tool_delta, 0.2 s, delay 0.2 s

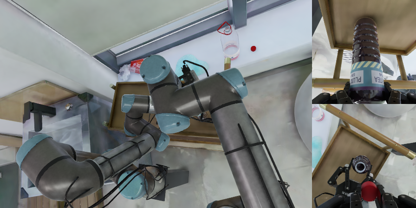R -194 765 219, -2 100 -4, 40 -3 -92, 30. L -175 915 242, 83 56 1, -4 5 100, 60. Camera 1347, -36 89 27, 93 37 0

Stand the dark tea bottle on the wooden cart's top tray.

R517492519500500501470 L500500500500500500461
